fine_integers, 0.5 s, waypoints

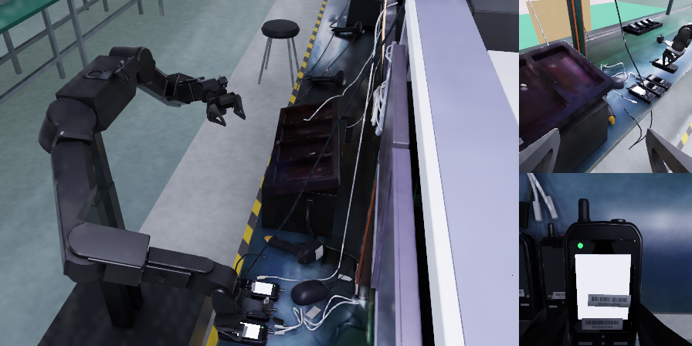R 615 -435 105, 21 0 -98, 1 -100 0, 53. L 460 172 342, 69 -68 -26, -70 -71 0, 72. Base. Camera 801 -1119 1143, -15 78 -61, 98 19 0
61510,-43470,10500,31239,106,3301,5334,46018,17156,34193,20132,-8243,15471,7193,0,0,0

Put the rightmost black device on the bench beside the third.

60597,-44659,4140,31203,8,2877,1199,46043,17157,34170,20130,-8249,15449,7305,0,0,-12
